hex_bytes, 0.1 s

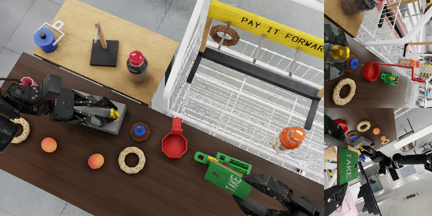R 156 744 58, -86 13 49, 10 -91 41, 72. L -133 921 264, 87 49 0, 0 -1 -100, 25. Camera 985, 0 96 29, 100 0 0

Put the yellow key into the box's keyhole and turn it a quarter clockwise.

8008008008008008006178007FE80073E803881DEE
